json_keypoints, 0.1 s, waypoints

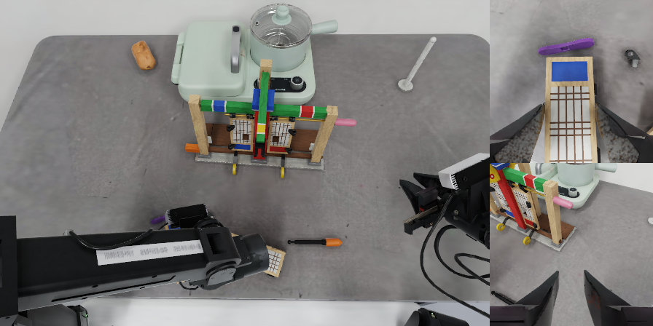R 245 -279 202, 74 35 -57, 43 -90 0, 26. L 169 126 49, 41 39 -83, 31 -91 -28, 51. Camera -2 -1 702, 49 1 -87, 1 -100 0
{"right": {"points": [155.5, -321.5, 270.2, 234.9, -258.6, 201.9, 254.6, -299.9, 202.1]}, "left": {"points": [120.4, 78.6, 148.1, 179.9, 93.6, 39.1, 158.2, 157.9, 59.0]}}

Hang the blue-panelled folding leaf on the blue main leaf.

{"right": {"points": [155.6, -322.2, 270.3, 234.6, -259.1, 201.7, 254.7, -300.9, 202.1]}, "left": {"points": [119.3, 98.4, 210.3, 176.6, 110.3, 101.6, 153.1, 162.5, 110.4]}}
